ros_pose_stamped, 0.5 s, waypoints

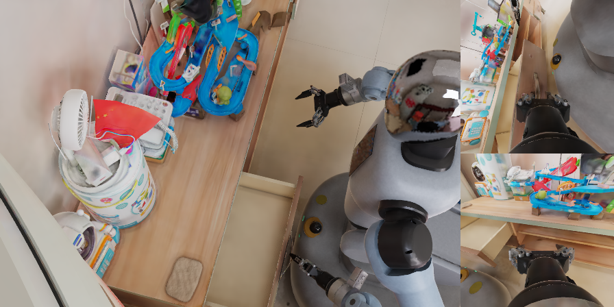R 284 -331 278, 76 21 -61, 25 -97 -2, 104. L 177 123 184, 71 -47 -52, -59 0 -81, 33. Camera 253 623 1959, 11 -41 -91, -97 -26 0
right_pose: {position: {x: 0.2840, y: -0.3315, z: 0.2776}, orientation: {x: -0.891, y: -0.112, z: -0.435, w: 0.064}}
right_gripper: {position: 0.1036}
left_pose: {position: {x: 0.1768, y: 0.1233, z: 0.1842}, orientation: {x: -0.537, y: 0.688, z: -0.463, w: 0.157}}
left_gripper: {position: 0.0334}

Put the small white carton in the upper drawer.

left_pose: {position: {x: 0.1777, y: 0.1305, z: 0.1948}, orientation: {x: -0.537, y: 0.686, z: -0.462, w: 0.165}}
left_gripper: {position: 0.0350}
